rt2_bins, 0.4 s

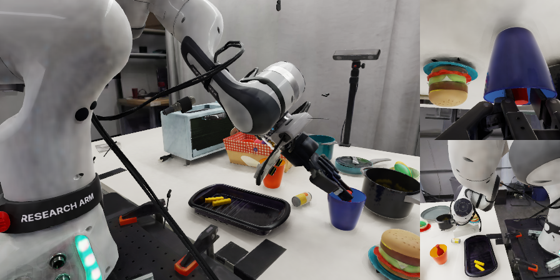R 501 -230 79, 24 -70 -67, 95 32 1, 26. Camera -70 -396 360, 66 70 -27, 71 -70 -4

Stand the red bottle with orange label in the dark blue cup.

0 127 128 127 127 128 128 169
